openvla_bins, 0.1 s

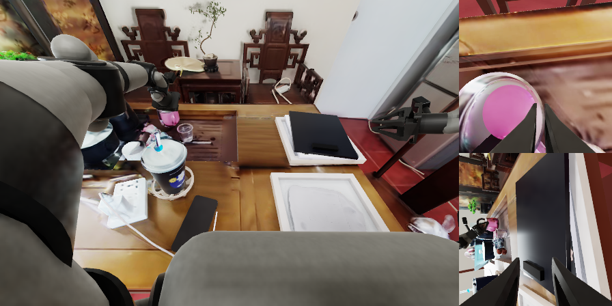R 478 -91 525, -69 -9 72, 48 68 55, 31. L -235 -193 705, 10 13 99, 99 10 -12, 7. Base. Camera 432, 0 -69 -72

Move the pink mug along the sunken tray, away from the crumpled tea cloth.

128 128 128 128 128 128 91 129 119 118 128 128 128 0 128 128 128
